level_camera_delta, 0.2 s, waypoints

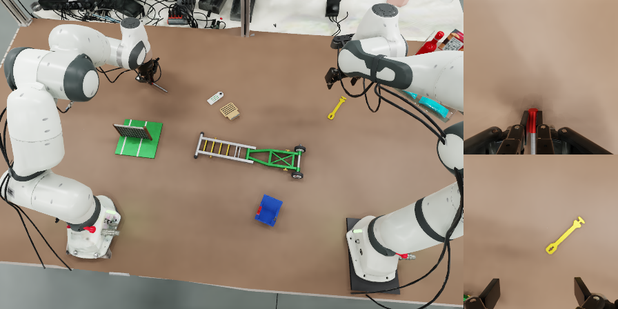R 421 930 681, 1 100 0, 98 -1 19, 88. L -373 1142 859, -4 100 3, 55 0 84, 12. Camera 1162, 1 92 39, 100 -1 0

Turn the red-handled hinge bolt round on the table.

R500500500500500500501 L500501502500501500488
